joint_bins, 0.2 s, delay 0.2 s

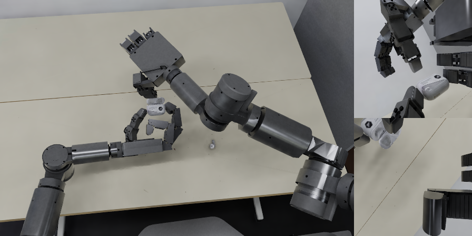R joints -54 116 -145 65 133 37 41, 586 57 206, 21 0 -98, -98 -4 -21, 122, tips -61 -29 152, -102 -168 146, -78 -190 142, -6 -90 64. L joints -104 -85 -77 74 -88 -75 27, 496 55 147, 98 -6 17, -10 -97 22, 44, tips -57 84 127, -69 144 128, -37 150 126, -11 105 32. Camera 58 47 887, 48 -6 -88, -12 -99 0

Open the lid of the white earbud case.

128 124 127 134 133 130 126 255 128 128 128 128 128 128 128 128 128 128 128 128 130 134 126 133 125 124 126 84 128 128 128 128 128 128 128 128 128 128 128 128
